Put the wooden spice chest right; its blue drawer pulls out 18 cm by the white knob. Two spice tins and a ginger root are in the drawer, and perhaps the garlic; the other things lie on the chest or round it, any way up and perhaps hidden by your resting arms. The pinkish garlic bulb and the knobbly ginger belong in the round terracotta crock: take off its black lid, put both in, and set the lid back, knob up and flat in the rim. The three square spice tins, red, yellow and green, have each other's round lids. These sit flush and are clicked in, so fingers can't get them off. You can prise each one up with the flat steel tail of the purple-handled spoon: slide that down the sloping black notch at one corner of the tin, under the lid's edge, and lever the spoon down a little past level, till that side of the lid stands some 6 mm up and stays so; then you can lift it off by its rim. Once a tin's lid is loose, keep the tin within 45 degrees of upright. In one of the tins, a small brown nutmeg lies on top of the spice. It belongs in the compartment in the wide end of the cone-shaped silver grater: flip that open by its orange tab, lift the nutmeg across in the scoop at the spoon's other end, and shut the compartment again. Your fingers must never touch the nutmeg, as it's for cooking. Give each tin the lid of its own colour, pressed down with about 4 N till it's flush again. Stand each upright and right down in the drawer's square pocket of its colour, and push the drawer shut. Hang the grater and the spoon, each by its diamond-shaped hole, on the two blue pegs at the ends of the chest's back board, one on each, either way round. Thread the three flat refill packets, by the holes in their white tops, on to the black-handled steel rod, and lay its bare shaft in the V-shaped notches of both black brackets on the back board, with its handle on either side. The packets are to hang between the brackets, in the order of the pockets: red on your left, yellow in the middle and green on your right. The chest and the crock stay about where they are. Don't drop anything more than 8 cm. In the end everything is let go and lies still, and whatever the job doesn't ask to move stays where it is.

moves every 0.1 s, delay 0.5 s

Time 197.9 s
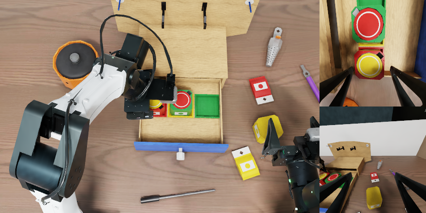C569 R568680311497509600600501503091 L488715336528595509498510401081

R499503500499499500500 L501496501501500500500
R498505500 L503491501503500499500
R494507502497496498500 L504481506506500498500
R490508504495494495500 L504470510508500497500
R486509505493492494500 L502466506507500497500
R484506505494491493500 L500465500506500498500
R483499505496490493500 L495465490504500499500
R484494505497490492500 L493465483503500499500
R483492505497489492500 L486467466504500499500
R482492506498488492500 L479473448503499499500
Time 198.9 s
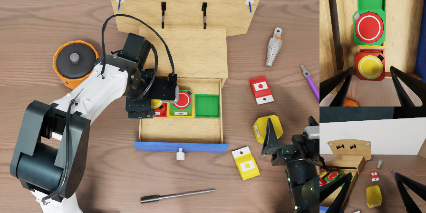C569 R566683312495515599600499506091 L489712337530595512498513401081

R478495507496486491500 L473482434
R474499507493484489500 L473488433
R466501511490479486500 L477494445498500501500
R460501514488475483500 L481499456
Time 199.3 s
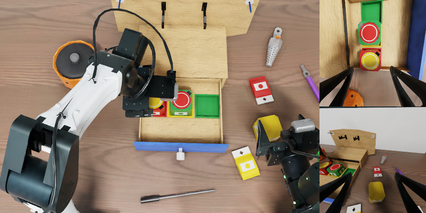C569 R562687314488524596599494514091 L488703334531594515498516401081

R456504516485471480487 L488503474
R454504516486469479487 L491505483
R454503517487469479494 L494505490
R454503518487468479500 L494505490
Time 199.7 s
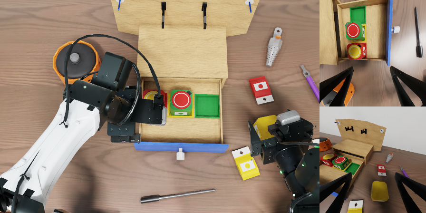C569 R555689316477537590595486530091 L480696314531594516498517402081

R454502519488468480500 L494505490
R454501520488468481500 L494505490
R454503519488468481500 L496503493
R454504520487468482500 L498501496
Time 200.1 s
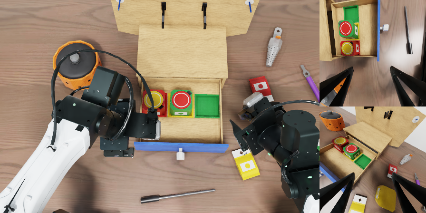C569 R542696321464565567577480560079 L478696309531594516498517401081

R455505522487468482500 L499501498
R456506523488469482500
R462510521490472484500
R467513518492476487500
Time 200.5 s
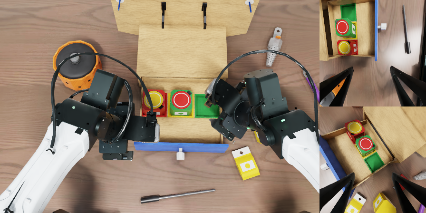C569 R528700326464586536549484586079 L478697307531594514498516401081

R479517515497484493500
R488518512501491497500
R496511506502495499500
R497505505502497500500
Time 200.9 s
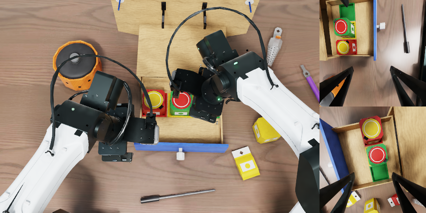C569 R514703332475597506517498599079 L477697307530594514497516401081

R498504502
R498504501
R498504500
R498504500
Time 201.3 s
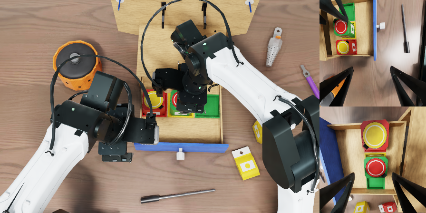C569 R509708335481598500505501600079 L477697307530594514497516401081

R498504500
R499503500
R499501500
hold
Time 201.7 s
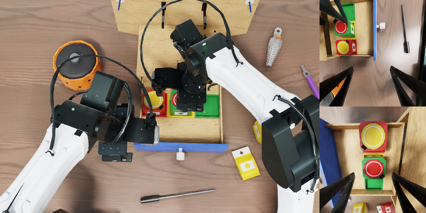C569 R509708336481598501504500600079 L477697307530594514497516401081

hold
hold
hold
hold
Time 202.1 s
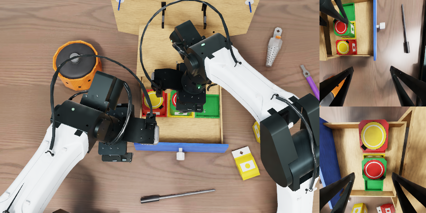C569 R509709336481598500503500600079 L477697307530594514497516401081

R499505501
R498510501
R499513500
R502516495497500498500
R504517493497500498500
R504517493497500498500
R504517493497500498500
R504518494497500498500
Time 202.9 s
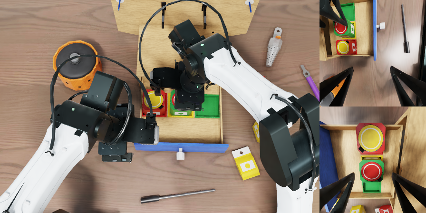C569 R507710338480598503503498600079 L477697307530594514497516401081

R504516493497500498500
R505515492497500498500
R505515492497500498500
R505515492497500498500
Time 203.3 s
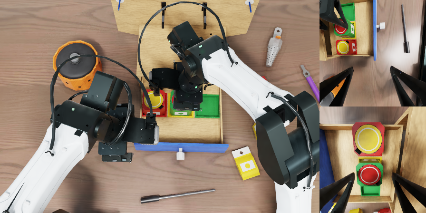C569 R507712338479598503503497600079 L477697307530594514497516401081

R505515492497501498500
R505515492496501498500
R505514491496501498500
R505509493497501498500
R503502497
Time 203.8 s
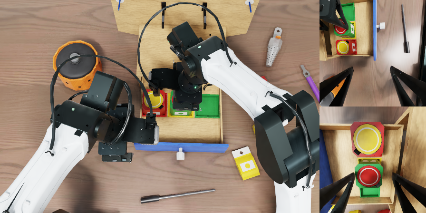C569 R506712339479598504502497600079 L477697307530594514497516401081

R501498499
R500497500
R500497500
R500497500
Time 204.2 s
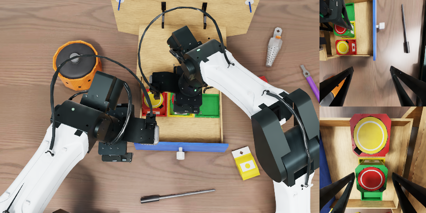C569 R508717337481598501502499600079 L477697307530594514497516401081

R500497500
R500497500
R500497500
R500497500
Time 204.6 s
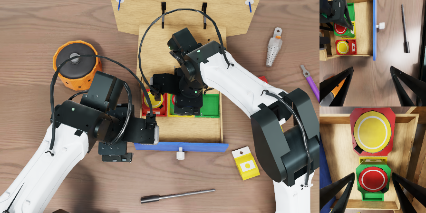C569 R508717337481598501503500600079 L477697307530594514497516401081

R500497500
R500497500
R500497500500500500460
R500497500500500500460
R500497501501500501460
R499497501501500501460
R500497500500500500460
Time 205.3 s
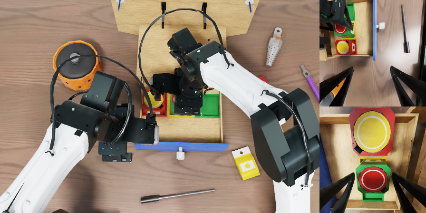C569 R508717337481598501503500600079 L477697307530594514497516401081

R500498501
R499497502
R499497502
R499497502
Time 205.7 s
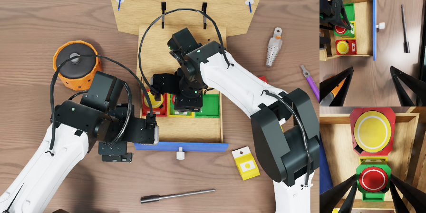C569 R508717336481598501503500600060 L477697307530594514497516401081

R499497502
R499497502
R499498502
R499497502
R499498502
R499498502
R499498502
R499498502
R499498502
R499493503502500502490
R499488503503499502490
R497479505505499503490
R495471507507499504490
R495469507507499504490
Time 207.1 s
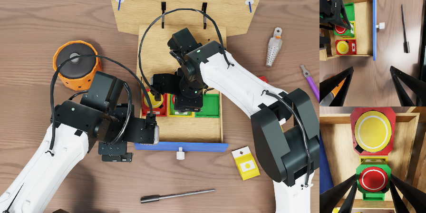C569 R508717336481598501503500600060 L477697307530594514497516401081

R497471505506499504490
R503476503502501502490
R509479501499502500490
R510482502499509501490
